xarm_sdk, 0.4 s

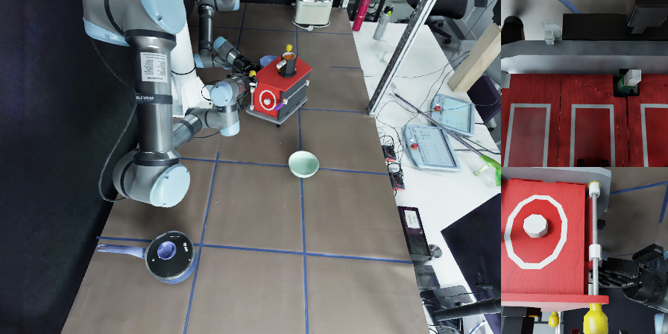R 332 -135 284, 26 88 -40, -96 28 0, 39. L 389 7 157, 76 -59 -25, 61 79 -1, 17. Camera 404 -1125 1024, -3 57 -82, 100 7 1
right.set_servo_cartesian([332.5, -135.3, 284.3, -179.8, 66.6, -106.2])
right.set_gripper_position(381)
left.set_servo_cartesian([389.3, 7.1, 156.8, -178.0, 75.4, 144.2])
left.set_gripper_position(163)

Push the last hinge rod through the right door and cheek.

right.set_servo_cartesian([331.0, -141.7, 290.2, -179.9, 66.9, -106.2])
right.set_gripper_position(379)
left.set_servo_cartesian([389.4, 7.3, 156.8, -178.3, 75.4, 144.0])
left.set_gripper_position(0)
